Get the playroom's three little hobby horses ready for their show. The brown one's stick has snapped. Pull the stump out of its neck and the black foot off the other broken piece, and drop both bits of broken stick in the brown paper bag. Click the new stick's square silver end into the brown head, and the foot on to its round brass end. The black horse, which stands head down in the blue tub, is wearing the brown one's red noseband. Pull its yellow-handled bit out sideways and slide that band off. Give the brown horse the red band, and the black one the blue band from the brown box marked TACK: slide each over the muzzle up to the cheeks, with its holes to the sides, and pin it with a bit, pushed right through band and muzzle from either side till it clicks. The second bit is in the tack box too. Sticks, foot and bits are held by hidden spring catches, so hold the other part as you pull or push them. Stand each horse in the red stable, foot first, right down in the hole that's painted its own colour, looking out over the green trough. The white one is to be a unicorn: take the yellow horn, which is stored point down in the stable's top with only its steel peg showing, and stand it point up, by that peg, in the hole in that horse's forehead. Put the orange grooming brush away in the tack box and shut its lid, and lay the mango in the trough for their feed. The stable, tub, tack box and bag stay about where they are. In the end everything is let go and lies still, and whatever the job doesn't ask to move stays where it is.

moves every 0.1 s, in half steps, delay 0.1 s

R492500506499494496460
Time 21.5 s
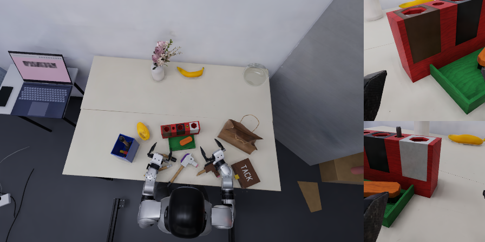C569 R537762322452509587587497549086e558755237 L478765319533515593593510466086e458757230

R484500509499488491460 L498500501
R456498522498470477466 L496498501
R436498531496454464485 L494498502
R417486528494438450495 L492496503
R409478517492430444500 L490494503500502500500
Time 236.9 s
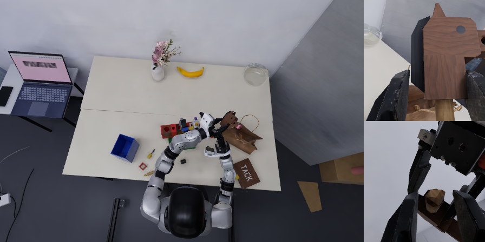C569 R543710323470437571499425433017e554756248 L551705332587510548548461422043e481723288

R500500500500500500483
R500500500500500500487
R500500500500500500487
R500500500500500500487
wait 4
R495506494
R488512487
R480520475
R470526470 L500494503
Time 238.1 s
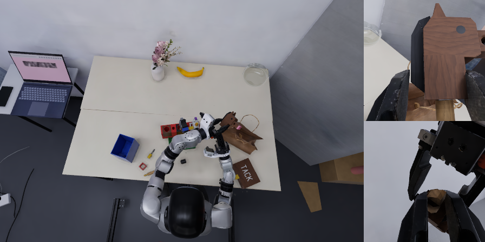C569 R542712322471437572499425434014e552756246 L551706332587512547548461421043e481723288

R470524470 L500494503
R475520476 L501496502
R484510485
R491502491
R496498495
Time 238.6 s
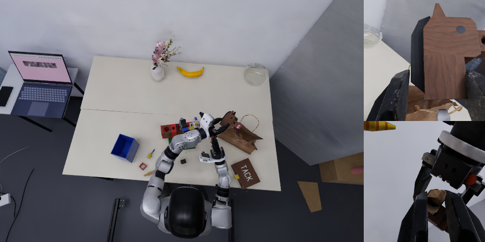C569 R538716318470437572499425434014e549758241 L551705332587510548548460422043e481723288

R498500497
R498500497
R498500497
hold
hold
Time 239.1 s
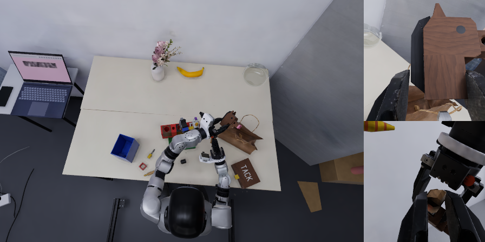C569 R537716317470437571499425433014e549758241 L551705332587510548548460422043e481723288

hold
hold
R506500508494498505490 L495498504503498500490
R515502517487498507490 L490496507508498501490
R543498535464496519490 L475490510527498503490
R570498548446494527490 L462486515541498505490
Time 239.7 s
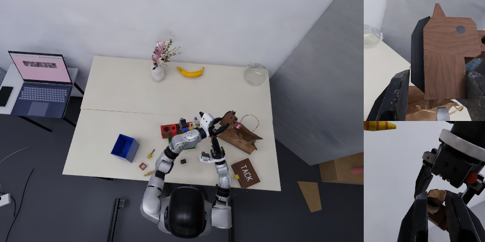C569 R540716320471442577502420440014e552757242 L550704333587509549549465420043e478723288

R599484537427496536490 L451490508557504510490
R617474521418498537490 L452496495566510516490
R630460492415504540490 L451514474569518524490
R633456475416508541490 L457530455566526529490
R629458460415512547490 L463552435556534533490
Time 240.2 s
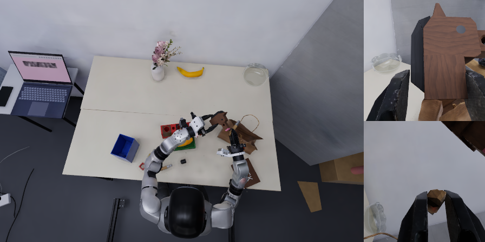C569 R564710324483490598523403494014e565748250 L538706332590500543542509410043e465726287

R626464455415516550490 L467564427549538536490
R607480464414520558490 L469574424537542535490
R592496477415524564490e576356502 L469578424531542532490
R555520504420524573490e547370503 L466582426524542530490
R529538526425524577490 L463582425521542529490
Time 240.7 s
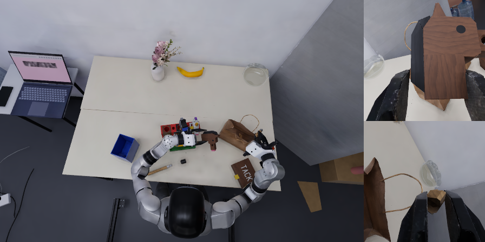C569 R585702319490544590558429541014e580724259 L530723316598517514506541409043e452729282

R491562556435522584490 L458582429516544528490
R477576571441522585490 L457584430514544527490
R464586573452518577490 L449582433510544525490
R463584569465516567490e460482551 L444584437509542526490
R477572546479514545490e480500524 L441578439508542524490
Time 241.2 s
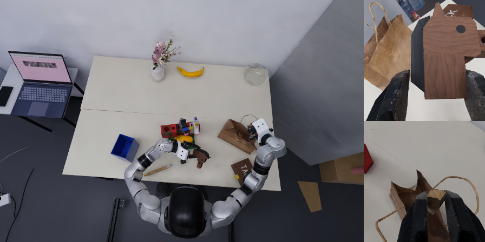C569 R578717334468563570587491549014e577712268 L521741300591537484466547418043e446732277

R487558529490510530490 L439576440508542524490e488520479
R495540514499504516490 L448562452506534518490e491518481
R499528506503502508490 L456548463505526514490
R502506503505502504490 L470528480503514508490
R500492503507500503490 L478522486499508506490
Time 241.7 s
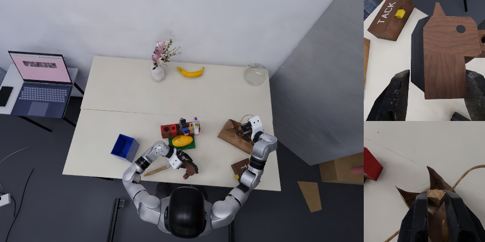C569 R576730337463564567589505545014e574715271 L511753290578550463440545433043e444734274

R502486503507500503490 L488512494
R502486503507500503490 L492506499
R502484503507500503490 L496504501
R501486502 L497504502
R503484500 L497502502
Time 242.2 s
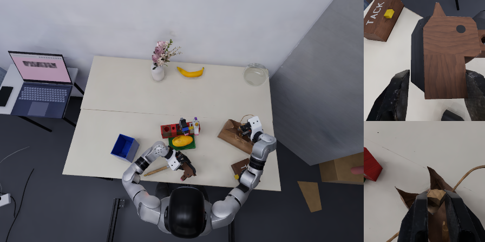C569 R576730337463563568589504545014e575716270 L510754289577551461438544435043e444734274

R503484500e506488495 L497502502
R503486500
R503492500
hold
hold
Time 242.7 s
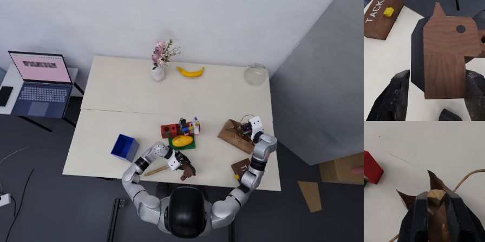C569 R576729337462562569589504545014e575715270 L510755289577551462439543434043e443734273

hold
hold
hold
hold
R500500500500500500531
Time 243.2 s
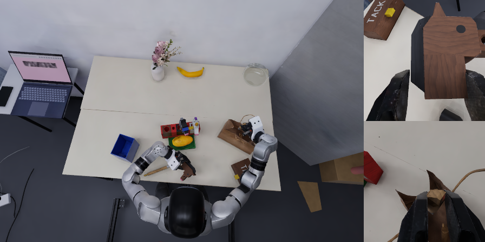C569 R576728337462561569589504545014e575715270 L510755289577551462439543433043e443734273

R500500500500500500531
R500500500500500500524
R500500500500500500506
hold
hold
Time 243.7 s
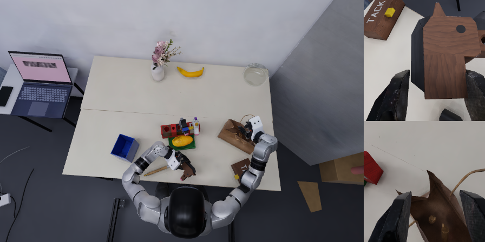C569 R576728337462561569589504545044e575714270 L510755289577551462439543433043e443734273

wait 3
R500490500
R500480500
R508462497504498485500
R514452492506496471500
R525448490516492444500
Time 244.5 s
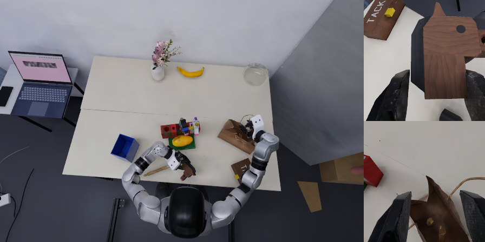C569 R577722337466561571589497546044e576712269 L510755289577551462439543433043e443734273

R526450488525488425500
R519446489533482409500 Le495488504
R510440493537480404500e528498457 Le495486504
R490436497538476403500e523492461
R474438499535472405500
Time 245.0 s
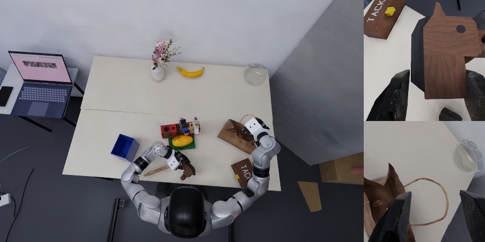C569 R582709335496556583561436547044e580710263 L509755289577551462439543433043e443733274

R445452506529466407500
R439458507527466404500
R414482508519460407500
R401498507513456409500
R387528501504450420500
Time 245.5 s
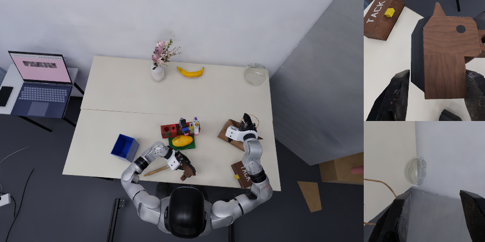C569 R565702336502542591489410542044e582708260 L510755289577551462439543433043e443733274

R382550497495446429500
R382574484488442447500
R387586473484440457500
R398596455484438475500
R404598443482434486500
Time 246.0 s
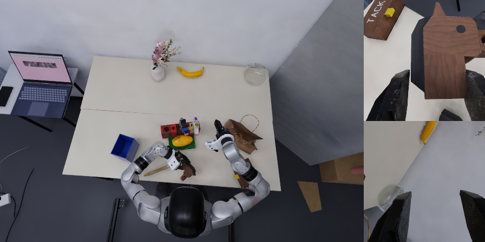C569 R540718331480552583439427530044e581709261 L510755289577551462439543433043e443732274

R419596426482432499500 Le497490502
R427588412483428507500 Le497488502
R441582395485426516500
R448570384486424522500
R464556373487422527500
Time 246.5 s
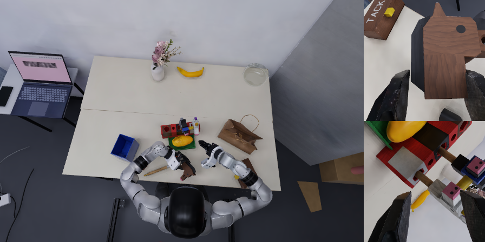C569 R525740310439560552432427505044e584714255 L510755289577551462439543434043e442731274

R478546368487420529500
R493536379489430525500
R500528391489440523500e501528484
R506516426493460515500e500526490
R505508456497476510500
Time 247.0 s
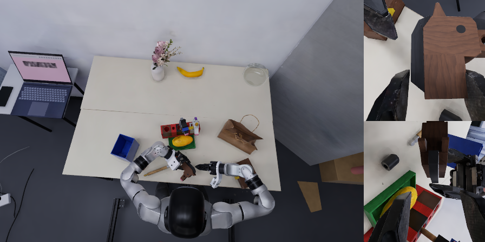C569 R522748285413549509450415484044e586716249 L510755289577551462439543433043e442731274

R504500485501490504500
R502500496
hold
R501498504
R501498504
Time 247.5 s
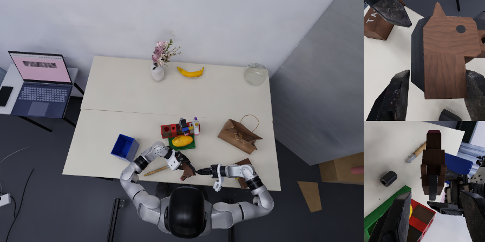C569 R522749282412548504452414481044e586718248 L510755289577551462439543433043e442731274

R501498504
R501500504
hold
hold
hold
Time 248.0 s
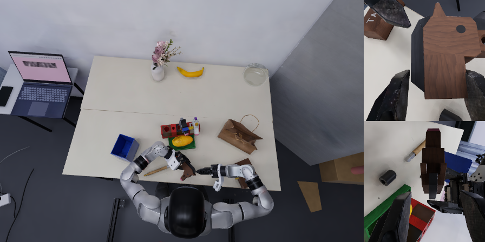C569 R523749283412547505453414481044e586719248 L510755289577551462439543433043e442731274

hold
R484508502498500504506
R468516501497498507506
R454526501496498505500
R448530500
R454524499
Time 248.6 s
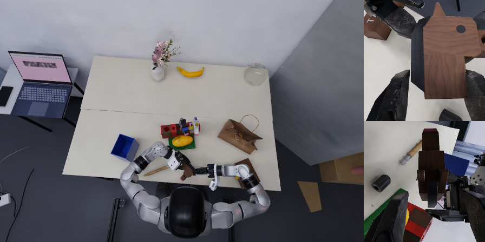C569 R515752284410543504457412482049e584723250 L510755289577551462439543433043e442731274

R464520499
R479514498
R483510497
R492506496
R495502496
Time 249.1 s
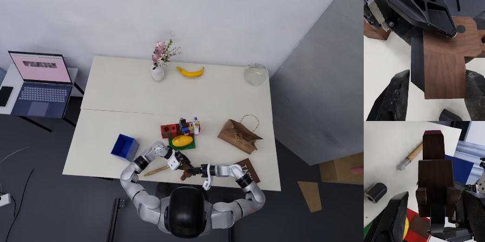C569 R511754284410544504456412483049e582728253 L510755289577551462439543433043e442731274

R498500497
R498500497
R496500495
R496500495
R498500497
hold
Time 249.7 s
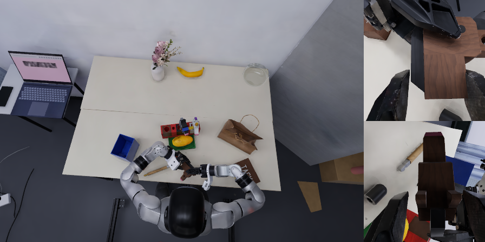C569 R510755284411545504456412482049e582728253 L510755289577551462439543433043e442731274

R499500498500500503460
R499500498500500503460
R500500500500500500464
R501500502500500500475
R500500500500500500475
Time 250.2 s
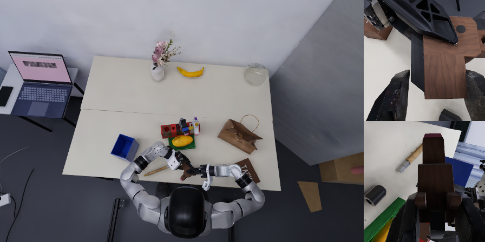C569 R510755283410544503456412482026e582728253 L510755289577551462439543433043e442731274

R500500500500500500475
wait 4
L500500500500500500522
L500500500500500500522
L500500500500500500519
hold
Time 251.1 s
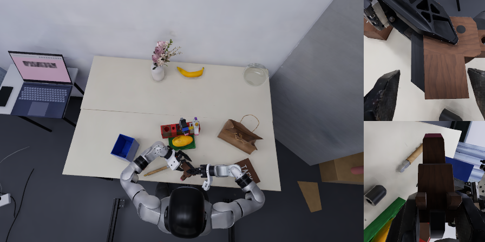C569 R510755283410544503456412482026e582728253 L510755289577551462439543433063e442731274

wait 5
L494492499
L487484499
L466472490494492499500
L448462479490486497500
L425482465476462495500
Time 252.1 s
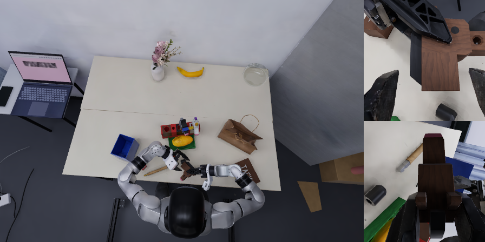C569 R510755283410544503456412482026e582728253 L503751288579551465442541429063e437727269

L417504454466446490500
L416534470460428492500
L423544492461420494500
L417558516462412503500
L404566525464410511500
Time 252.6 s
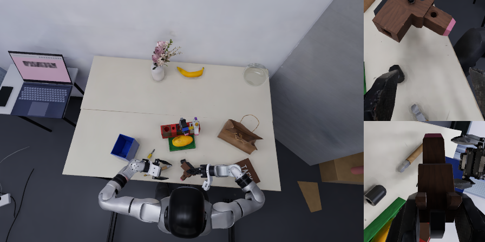C569 R510755283410544503456412482026e582728253 L484760283590544498491514401063e425717251

L402560522470420520500
L405550509474430522500
L431532501483452517500
L456520495487470509500
L480512492492488503500
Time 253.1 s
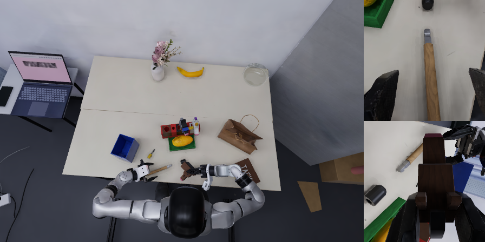C569 R510755283410544503456412482026e582728253 L467768287577556531536501407063e425708247

L487510489494494502500
L492510489495498504500
L492510486495498504500
L492510486495500504500
L494510485494500502500
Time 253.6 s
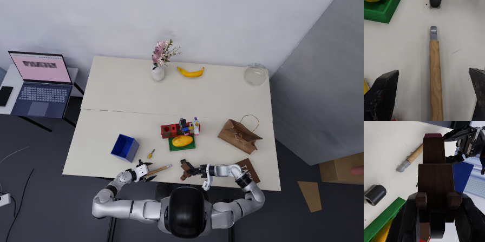C569 R510755283410544503456412482026e582728253 L466769286576557532539500408063e425707247

L497508490
L497506492
L496504495
L498502497
hold
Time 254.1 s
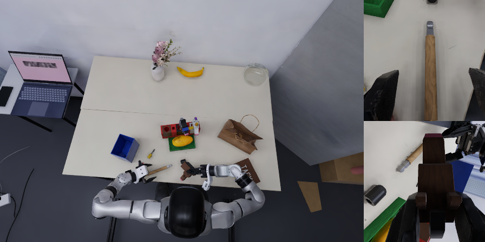C569 R510755283410544503456412482026e582728253 L466769285576557532539499408063e425707246

hold
L513516508500502500470
L526532516500506500470
L541546522500506500482
L546548523
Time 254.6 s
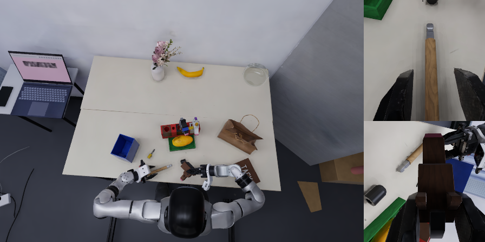C569 R510755283410544503456412482026e582728253 L471773288577556530537498407034e425713246

L540542518
L533532515
L521522509
L517514507
L508506504
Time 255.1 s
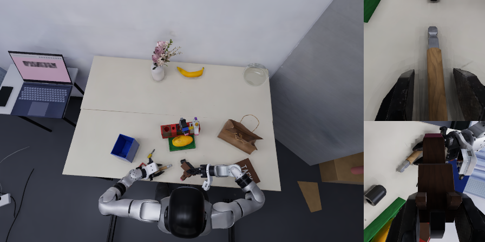C569 R510755283410544503456412482026e582728253 L477780290577557529537498407034e425722248

L507500503
L504496505
L505496504
L505496504
L505496504
L505496504
L504496502
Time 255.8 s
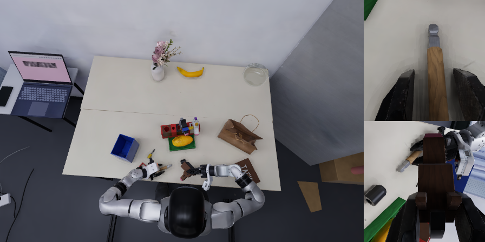C569 R510755283410544503456412482026e582728253 L477781290576558529537498407034e425723248

L503498500
hold
hold
L503498500500500500465
L500498500500500500465
L500500500500500500480
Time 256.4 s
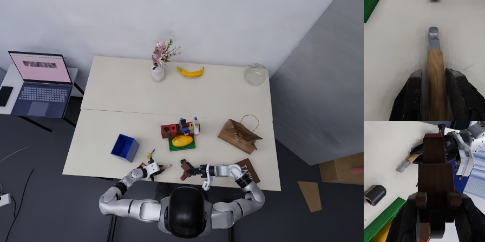C569 R510755283410544503456412482026e582728253 L478780290577557529536498407013e425723248

L498500501500500500487
L498500501500500500487
L498500501500500500487
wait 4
R498502501503498500490 L500492500
R497506500506498501490 L500484500
R496512501514492499490 L498458504508504501490
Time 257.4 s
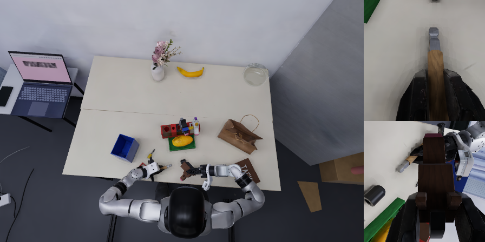C569 R510755283410543503457412481026e581729253 L477779291576558529536500407013e425721248

R494514499522486499490 L499438508517508500490
R493514500532476499490 L502426513537520500490
R497514502538472497490 L509424516554528500490
R501512509541464495490 L523446508570540504490
R505508514542460494490 L534468500576546509490
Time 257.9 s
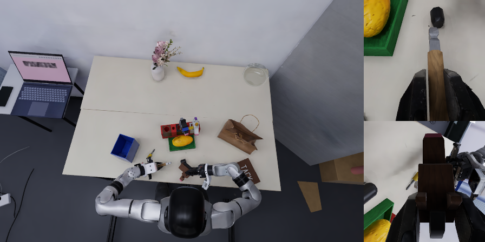C569 R508757283409542496464418455026e579731256 L478766294580550533522528406013e425717249

R507508520539458492490 L544498500575554512490
R508512521533460488490 L547514503575558515490
R509516519523468488490 L532522514562550517490
R506518515517476490490 L513524518549542519490
R504514512511484492490 L500516517531528515490
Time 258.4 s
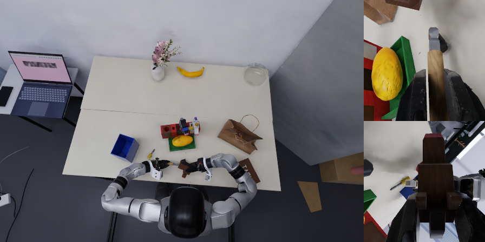C569 R509758287415549482476432430026e575729264 L487767296587542524484571432013e427726252

R501510512509490496490e497476517 L497512512517518510490
R501506509506496498490e503478510 L495506506506508505490
R502504503 L498500504
hold
L501496502
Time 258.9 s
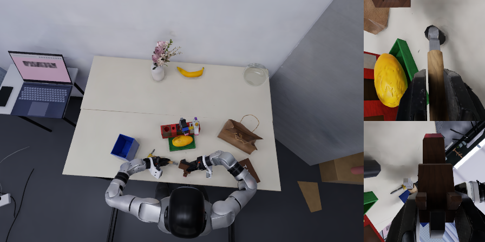C569 R509759288416551480478435427026e575726266 L486769297587545520475575439013e429729255

L502496503
L502496503
L502496503
hold
hold
hold
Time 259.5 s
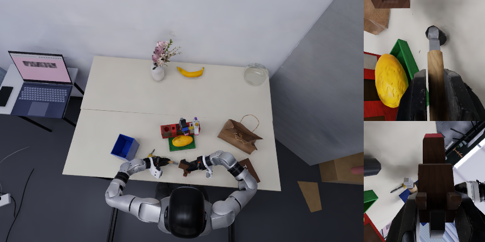C569 R509759288416551480478436427026e575726266 L486768298587545520475575439013e429729255

hold
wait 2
L497486500499502498490
L494470499
L490446500501504494490
L490428500501506494490
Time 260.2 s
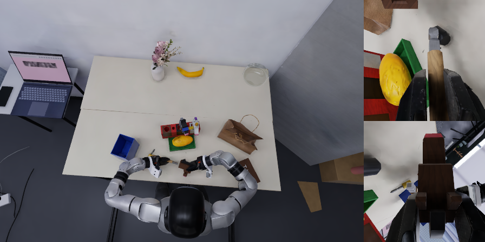C569 R509759288416551480478436427026e575726266 L485765298588545519475575438013e428727255

L503438498503506493490
L517456493501504494490
L519480491
L508492497
hold
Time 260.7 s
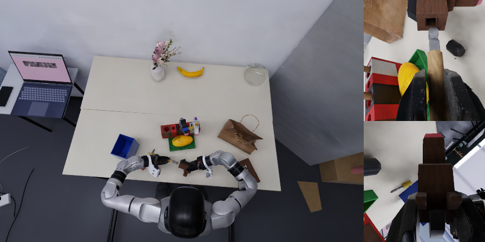C569 R509759288416551480478436427026e575726266 L487756297590541517476576439013e427722255

hold
hold
L502496499502502503490
L508494497501502504490
L508496497
L507498500
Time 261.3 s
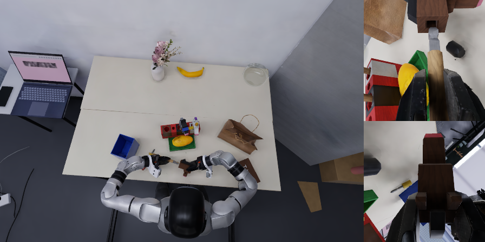C569 R509759288416551480478436427026e575726266 L488756297589543516475575440013e427721255

L509498499
L512500496
L514500495
L514502495
L515502494
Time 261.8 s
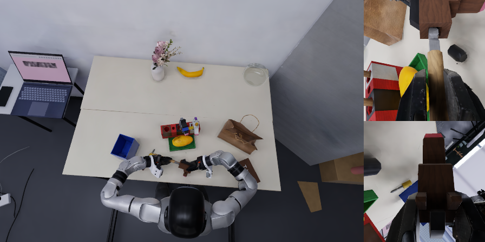C569 R509759288416551480478436427026e575726266 L490756296589543516474575439013e427721255

L515500494
L517500493
L517502493
L517502493
L517502493
